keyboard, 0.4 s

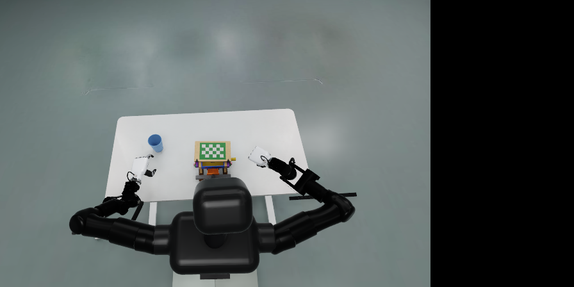R 210 1140 482, -18 98 -8, -69 -7 72, 8, tips -44 127 181, -48 160 201, -49 123 148, -68 130 138, -88 137 128. L -336 1171 494, 56 71 43, -19 -40 90, 65, tips 35 99 189, 36 195 198, 43 125 148, 65 130 140, 85 134 133. Camera 1309, 0 88 47, 100 0 0

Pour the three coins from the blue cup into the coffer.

R> d44 f1 s2 k2 e6 l2 x3 L> a6 f9 w18 i3 q7 l6 z21 thumb 0 -4 -1 index -1 5 -2
